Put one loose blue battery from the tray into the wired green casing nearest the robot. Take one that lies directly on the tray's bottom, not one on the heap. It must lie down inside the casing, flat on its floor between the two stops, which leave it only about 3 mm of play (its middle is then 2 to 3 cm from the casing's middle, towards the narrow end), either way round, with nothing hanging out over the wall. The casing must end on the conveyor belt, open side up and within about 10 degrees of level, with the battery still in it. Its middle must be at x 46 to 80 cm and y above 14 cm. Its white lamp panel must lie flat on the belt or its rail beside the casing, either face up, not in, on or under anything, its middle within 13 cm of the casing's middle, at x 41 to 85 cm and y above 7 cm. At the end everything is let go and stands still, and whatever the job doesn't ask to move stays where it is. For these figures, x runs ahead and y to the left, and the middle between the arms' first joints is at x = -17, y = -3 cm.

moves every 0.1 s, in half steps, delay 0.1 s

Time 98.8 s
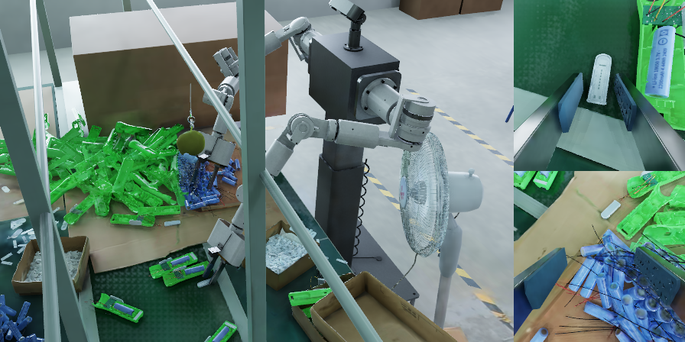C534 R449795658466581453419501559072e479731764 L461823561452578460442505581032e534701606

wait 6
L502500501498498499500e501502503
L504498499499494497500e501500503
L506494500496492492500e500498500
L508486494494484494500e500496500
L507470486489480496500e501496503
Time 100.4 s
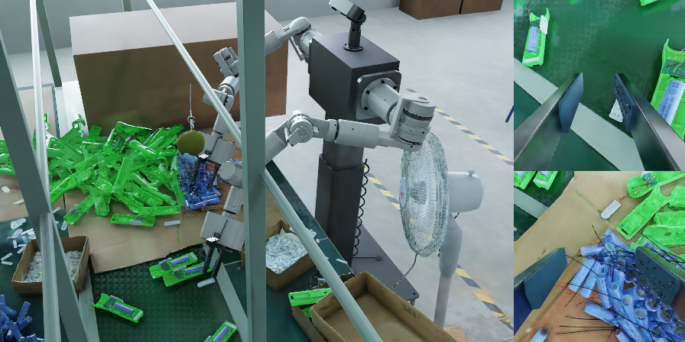C534 R449795658466581453419501559072e479731764 L462806553468569436421517558032e534700607

L492406461478476520500e502498501
L495424471481482517500e500496500
L496450482489488513500e500500500
L498478493495494507500e499500502
L497490497
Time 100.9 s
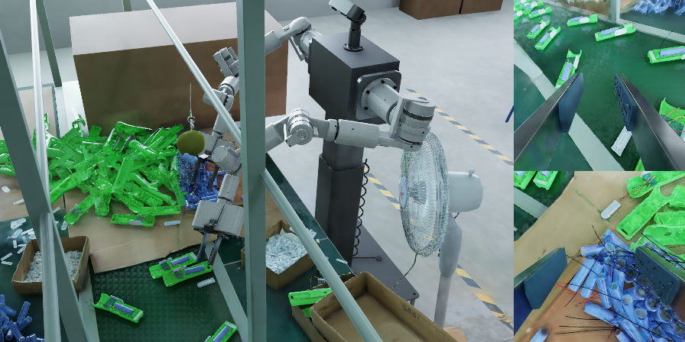C534 R449795658466581453419501559072e479731764 L461788546472555422410514542032e534699607

L497494497
L499494497
L499494497
L497494497
L499496497
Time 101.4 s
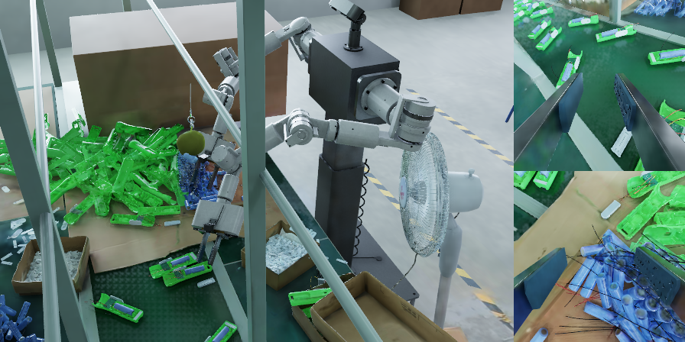C534 R449795658466581453419501559072e479731764 L461788546472555421410513541032e534699607

hold
hold
hold
hold
L524510498499496496500e500500500
L590532491500482483500e500500500
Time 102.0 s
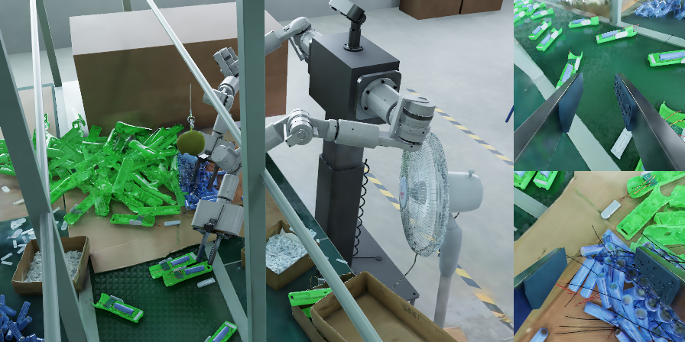C534 R449795658466581453419501559072e479731764 L461788546472554421410513541032e534699607

L671550490497466465500e500500500
L740544500494456451500e500498500
L781520514490450444500e500494500
L789480528486452438500e500494500
L768440540482458436500e502496501
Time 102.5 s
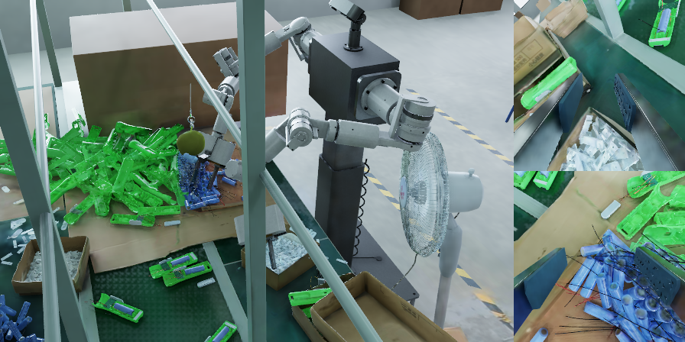C534 R449795658466581453419501559072e479731764 L518795546523550417414551506032e534698607

L723414543480466442500e502496501
L663414538482476454500e500498500
L593442524489488471500e500500500
L533478509496496488500e500502500
L504496501
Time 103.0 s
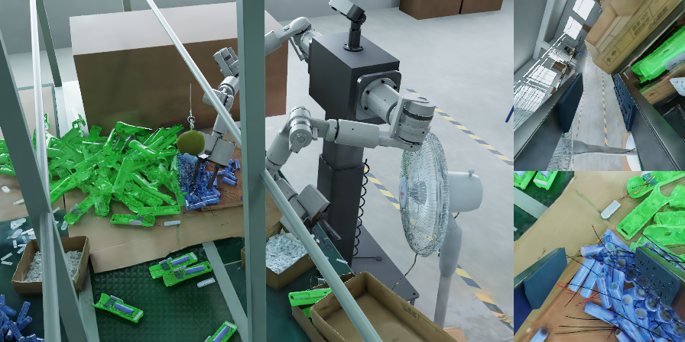C534 R449795658466581453419501559072e479731764 L561778555557522421443580480032e535697607

hold
hold
hold
L521494505500496494500e500498500
L574474518503488473500e500500500
L632442536507476451500e500500500
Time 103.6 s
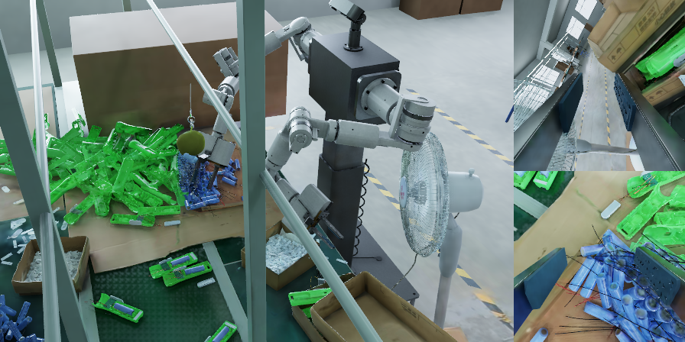C534 R449795658466581453419501559072e479731764 L566776556560519423448583479032e535697607

L665406554507466437500e500500500
L674376572506458428500e500502500
L657358583504454429500e500506500
L622358586501454437500e500504500
L583380576501462449500e499502502
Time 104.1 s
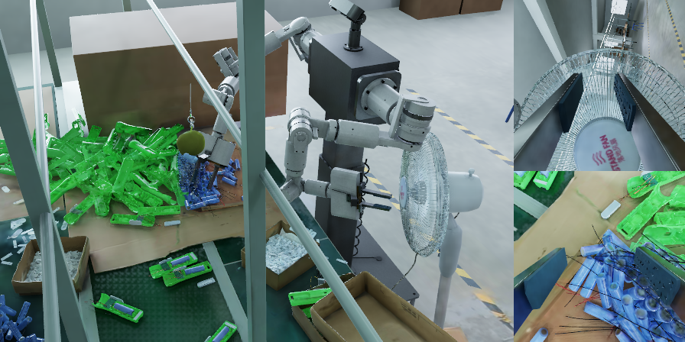C534 R449795658466581453419501559072e479731764 L606747573583478449512597478032e534698607

L544426549500476470500e500502500
L514472520500490489500e500500500
L503496503
hold
hold
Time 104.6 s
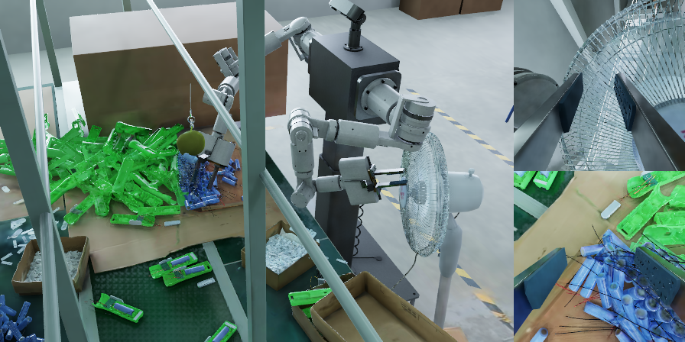C534 R449795658466581453419501559072e479731764 L614734582584462461533593481032e534698607

hold
L509494503501498498500e500498500
L526486509504494495500e500500500
L530484511505492493500e500500500
L515492505501496496500e500502500
L504498501
hold
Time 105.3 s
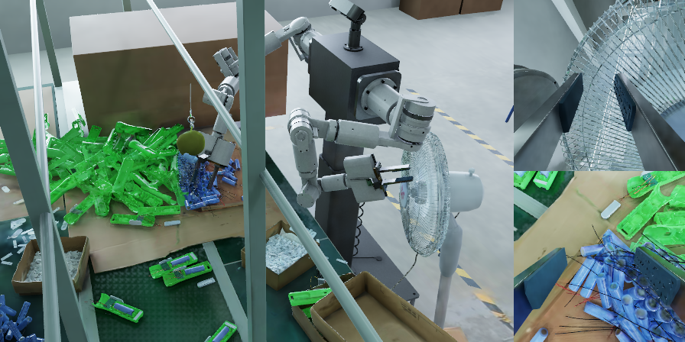C534 R449795658466581453419501559072e479731764 L619731583584460464537592484032e534698606

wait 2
L500500500499494502500e498494489
L499498497495482507500e494480464
L497496497493464513500e492460432
L496496499491448518500e495442401
L494498500491438525500e505426377
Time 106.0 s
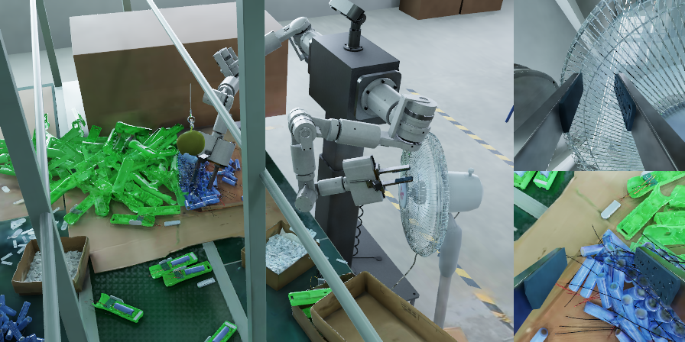C534 R449795658466581453419501559072e479731764 L619731583592465482533594488032e534692596

L491500501494430530500e521414361
L490500505497426533500e540410357
L488502511500426536500e558412359
L483506513504430536500e572422368
L481506512508438532500e579438386
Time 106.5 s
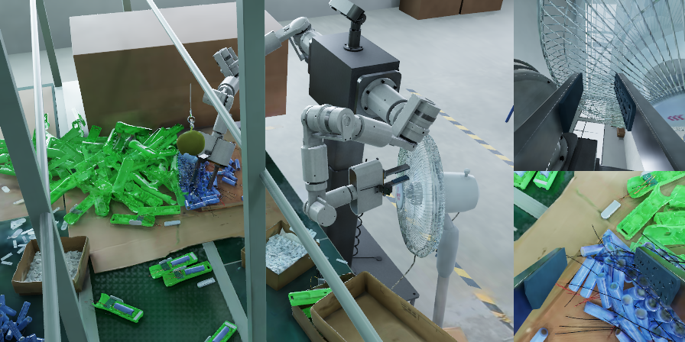C534 R449795658466581453419501559072e479731764 L616731584589492544509600501032e543672562

L483504511507448528500e576454406
L486504510505460523500e562466433
L489502507504476514500e539482461
L495500502502492505500e514494486
hold
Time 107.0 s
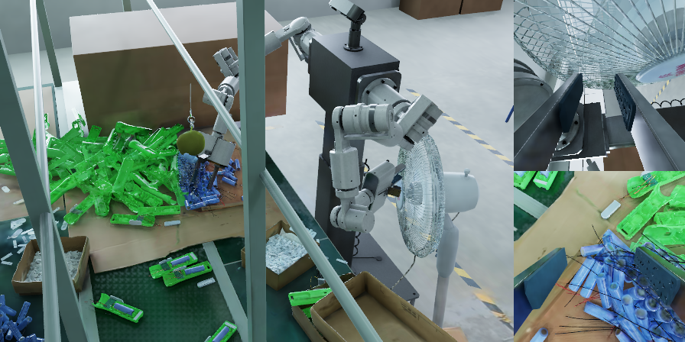C534 R449795658466581453419501559072e479731764 L612732587569504573488599505032e557663543

hold
hold
hold
hold
hold
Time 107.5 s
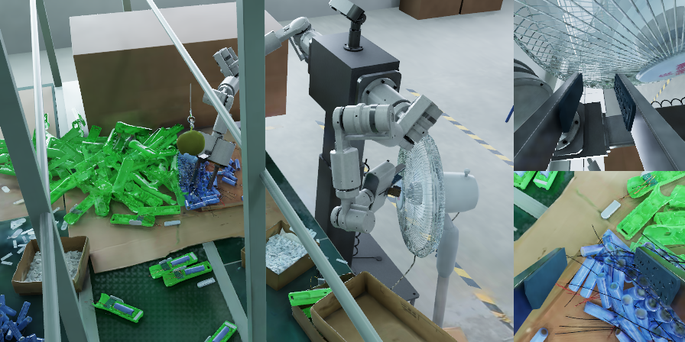C534 R449795658466581453419501559072e479731764 L612732587568504573488599505032e558663543

hold
hold
hold
hold
hold
